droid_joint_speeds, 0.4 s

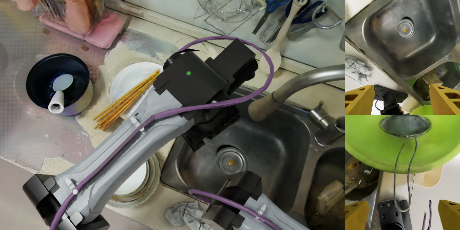R joints -125 40 59 -82 -11 -22, -52 -361 214, -10 -48 -87, -98 18 2, 70. L joints -44 108 117 -88 8 -82, 259 -52 235, 5 -24 -97, 60 -77 22, 56. Camera 69 22 809, 35 1 -94, 6 -100 1

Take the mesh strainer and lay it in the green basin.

[0.03, -0.01, -0.01, 0.01, 0.02, 0.02, 0.25, 0.00, 0.00, 0.00, 0.00, 0.00, 0.00, 0.38]
